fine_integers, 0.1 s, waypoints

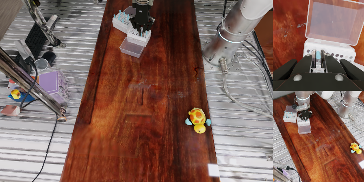R 423 -64 76, 0 0 -100, 99 -16 0, 9. Camera 399 597 691, 4 -45 -89, -100 -7 0
42259,-6362,7603,23942,20332,35,881

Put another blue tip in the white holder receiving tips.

42393,-6271,8783,23865,20422,3,10
